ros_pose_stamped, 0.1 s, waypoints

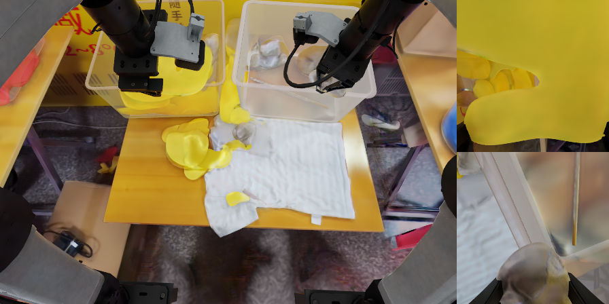R 399 -157 177, 13 16 -98, 89 -45 5, 43. L 390 160 205, 31 -4 -95, -95 -1 -31, 88. Camera 48 9 551, 45 3 -89, 4 -100 -2
right_pose: {position: {x: 0.3992, y: -0.1565, z: 0.1769}, orientation: {x: -0.847, y: -0.521, z: -0.101, w: 0.035}}
right_gripper: {position: 0.0428}
left_pose: {position: {x: 0.3901, y: 0.1599, z: 0.2055}, orientation: {x: -0.699, y: 0.698, z: -0.124, w: 0.095}}
left_gripper: {position: 0.0881}

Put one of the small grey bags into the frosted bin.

right_pose: {position: {x: 0.4588, y: -0.1442, z: 0.1669}, orientation: {x: -0.847, y: -0.521, z: -0.103, w: 0.031}}
right_gripper: {position: 0.0375}
left_pose: {position: {x: 0.4488, y: 0.1922, z: 0.2055}, orientation: {x: -0.686, y: 0.706, z: -0.131, w: 0.115}}
left_gripper: {position: 0.0832}
